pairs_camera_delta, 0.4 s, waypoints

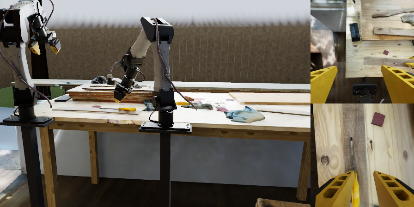R -188 -20 1271, -45 83 34, 25 -25 94, 39. L -574 -274 1302, 8 76 65, 99 0 -13, 94. Camera 326, 0 -97 -22

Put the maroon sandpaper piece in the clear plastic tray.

R: position x=-67 y=-21 z=+44 rotation rx=-0.8 ry=+10.7 rz=+3.6 grip=+14 | L: position x=+0 y=+0 z=+0
